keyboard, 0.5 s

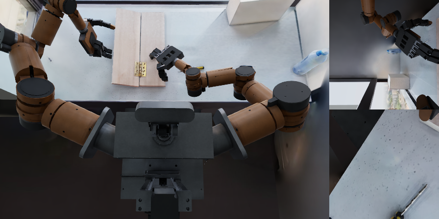R 21 1223 539, 16 90 -42, -5 -41 -91, 150, tips -94 -45 167, -184 -202 103, -162 -227 95, -37 -90 43, -19 -109 35. L -286 1067 680, 98 9 18, 6 75 -66, 151, tips -94 46 167, -184 208 113, -162 233 107, -37 91 42, -19 109 35. Camera 1267, 1 97 23, 100 -1 0

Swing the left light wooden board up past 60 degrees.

L> a22 f14 l7 index 1 0 1 middle 0 0 1
